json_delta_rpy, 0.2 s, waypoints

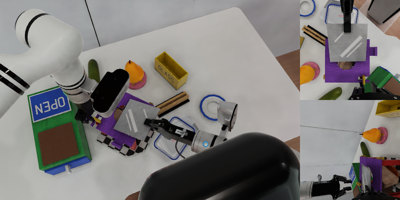R 289 -15 166, 71 64 -29, -19 -22 -96, 4. L 365 116 178, 0 1 -100, -66 75 1, 25. Camera 99 56 767, 38 -15 -91, -36 -93 0

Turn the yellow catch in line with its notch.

{"right": {"position": {"x": -2.8, "y": -11.7, "z": 26.4}, "rotation": {"roll": -6.9, "pitch": -5.3, "yaw": 11.7}, "grip": 0.00}, "left": {"position": {"x": 0.0, "y": 0.3, "z": -0.2}, "grip": 0.38}}
